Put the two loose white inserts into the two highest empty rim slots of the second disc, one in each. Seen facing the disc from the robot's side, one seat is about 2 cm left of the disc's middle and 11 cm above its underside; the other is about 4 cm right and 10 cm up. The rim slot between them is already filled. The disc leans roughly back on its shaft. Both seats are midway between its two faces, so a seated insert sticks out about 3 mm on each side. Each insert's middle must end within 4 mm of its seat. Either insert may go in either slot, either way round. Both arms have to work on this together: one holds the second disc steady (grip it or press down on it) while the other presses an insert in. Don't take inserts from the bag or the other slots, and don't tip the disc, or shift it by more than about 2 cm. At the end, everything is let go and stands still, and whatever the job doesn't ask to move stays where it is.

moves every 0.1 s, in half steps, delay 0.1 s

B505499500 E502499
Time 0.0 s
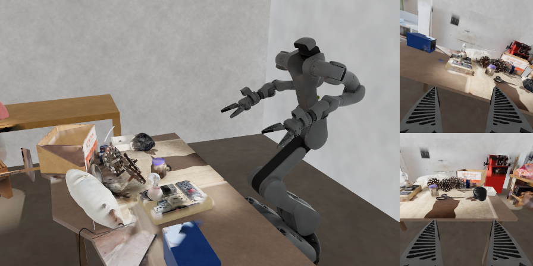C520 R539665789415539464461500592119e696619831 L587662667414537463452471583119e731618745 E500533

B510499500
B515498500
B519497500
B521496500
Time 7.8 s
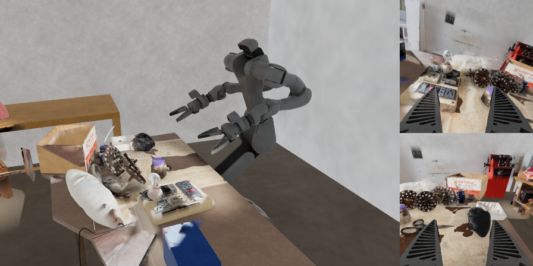C520 R456665771415539464461500592119e613619813 L503663648415537463451472583110e647622724 E500533

L439546497497504492494e473588421
L456524498497502497500e490554427
L455526504496504494486
L448540501497504492486
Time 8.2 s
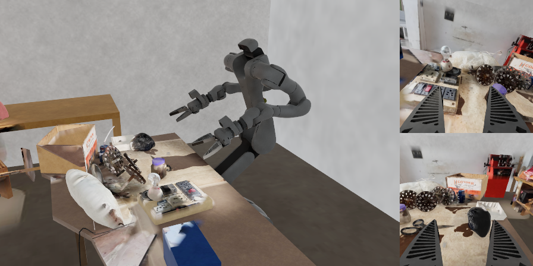C520 R456665771415539464461500592119e613619813 L494671647417541463451477584095e642634713 E500533

L439546495495504491494
L458526496498502495500e466544456
L458526496498502495486e464540456
L449538499497504492486
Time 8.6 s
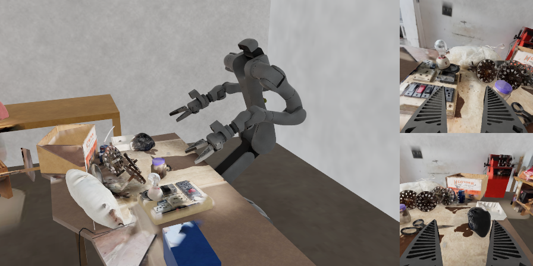C520 R456665771415539464461500592119e613619813 L486677646418544463451481585084e635643706 E500533

L439546497495504491494
L458526496496502494500
L458528496496502494486
L450540495495502491486
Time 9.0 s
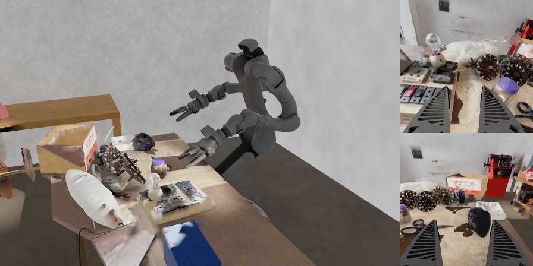C520 R456665771415539464461500592119e613619813 L476685645421548463452486586066e624651699 E500533

L439548495495504491494
L458528496498502495500
L461528495498502495486
L450540495495502491486
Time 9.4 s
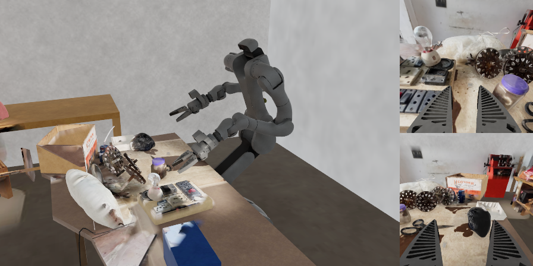C520 R456665771415539464461500592119e613619813 L468693644422551463452491587051e614656694 E500533

L444544495495502490494
L458526496496502494500
L467520496497502497486
L469524496498502495486
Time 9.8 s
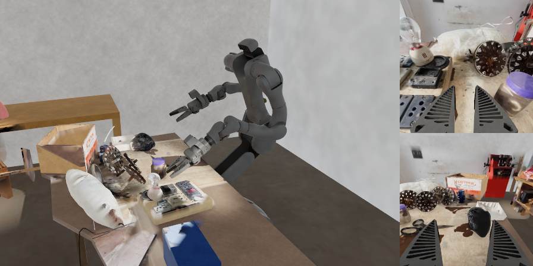C520 R456665771415539464461500592119e613619813 L460700643425554463453495588040e605659691 E500533

L469520496497500497494
L475516499497500497500
L478512500
L483508500499502497500
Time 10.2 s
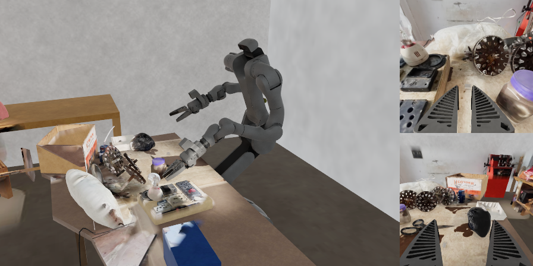C520 R456665771415539464461500592119e613619813 L455704643426556462453498588029e599660689 E500533

L485508500
L488508502
L488510504
L488506502498500499500
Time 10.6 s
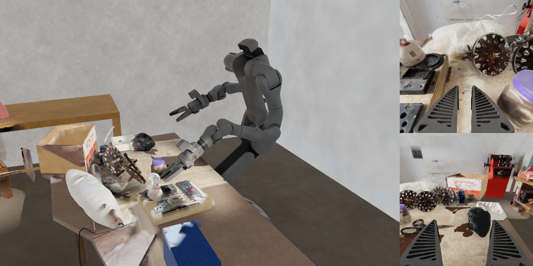C520 R456665771415539464461500592119e613619813 L453706642427557462454499589029e597661688 E500533

L487504501
L490502503
L495500502
hold
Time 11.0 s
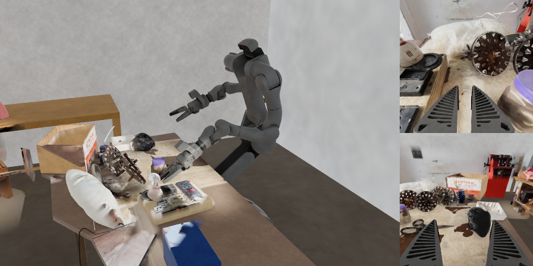C520 R456665771415539464461500592119e613619813 L451707642427557462453500589029e595661687 E500533

hold
hold
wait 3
L489510496
L480518490
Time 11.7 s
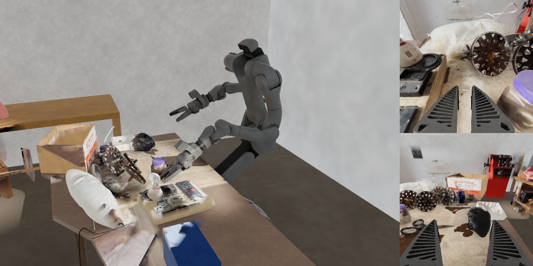C520 R456665771415539464461500592119e613619813 L451707642427557462453500589029e595661687 E500533

L480514490
L484510492
L487510490
L488508491
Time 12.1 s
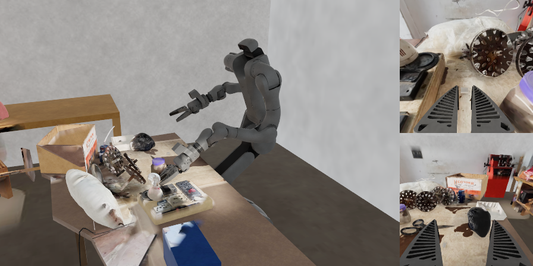C520 R456665771415539464461500592119e613619813 L447710641427557462454500589029e592661686 E500533

L490506492
L494502493
L496504494
L494506493
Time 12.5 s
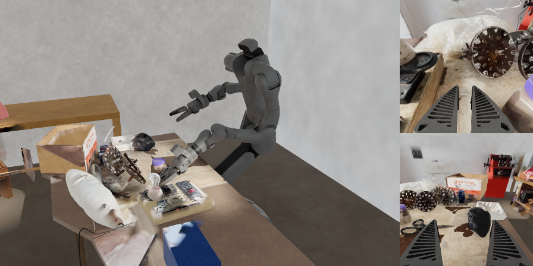C520 R456665771415539464461500592119e613619813 L446712640427557462454500589029e590661686 E500533

L492508493
L495504491
L498500493
L500500496
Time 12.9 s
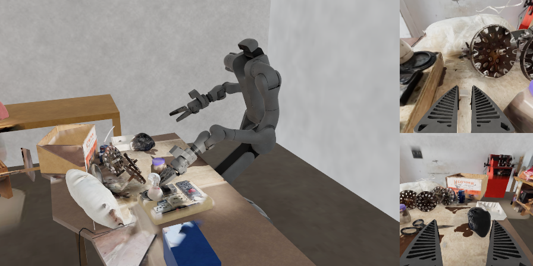C520 R456665771415539464461500592119e613619813 L445713640427557462453500589029e589661685 E500533

hold
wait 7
L501498498
L502498494
L501498496500502500495
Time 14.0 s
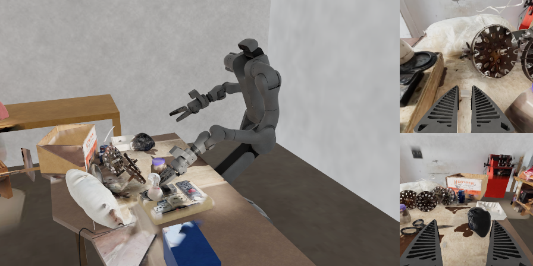C520 R456665771415539464461500592119e613619813 L445713639427557462453500589029e589661685 E500533

L502498501500502500495
L501498503500500500495
L501498503501500498495
L501500503501500498495
